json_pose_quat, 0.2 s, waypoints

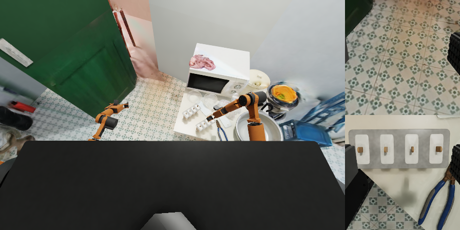R 396 -275 222, 20 12 -97, 50 -86 0, 68. L 538 397 167, 71 1 -70, -1 -100 -3, 73. Base. Camera 59 -2 975, 42 0 -91, 0 -100 0
{"right": {"position": [0.396, -0.275, 0.222], "rotation": [0.031, -0.959, -0.259, -0.110], "gripper": 0.068}, "left": {"position": [0.538, 0.397, 0.167], "rotation": [0.012, -0.922, 0.011, -0.386], "gripper": 0.073}, "base": [0.000, 0.000, 0.000]}

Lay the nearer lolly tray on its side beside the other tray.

{"right": {"position": [0.396, -0.275, 0.211], "rotation": [0.032, -0.959, -0.259, -0.111]}, "left": {"position": [0.537, 0.397, 0.154], "rotation": [0.012, -0.923, 0.012, -0.384]}}
